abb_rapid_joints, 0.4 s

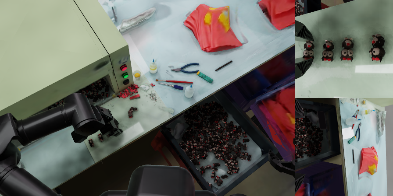R joints 36 -25 -78 -153 -27 69 71, 261 -436 201, 76 31 -58, 39 -92 2, 94. L joints -96 57 -99 -121 -89 -65 -4, 372 168 18, 12 -27 -95, 88 48 -3, 31. Camera 51 16 1142, 38 2 -92, 1 -100 -2
T_ROB_R: MoveAbsJ [35.9,-24.6,-78.3,-152.6,-27.3,69.4,70.6], vmax, fine, tool0;
T_ROB_R: g_MoveTo 94.4;
T_ROB_L: MoveAbsJ [-95.7,57.4,-99.4,-120.9,-88.6,-65.4,-4.0], vmax, fine, tool0;
T_ROB_L: g_MoveTo 30.9;

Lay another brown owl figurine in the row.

T_ROB_L: MoveAbsJ [-97.2,57.0,-101.5,-120.6,-88.1,-64.6,-4.0], vmax, fine, tool0;
T_ROB_L: g_MoveTo 44.2;
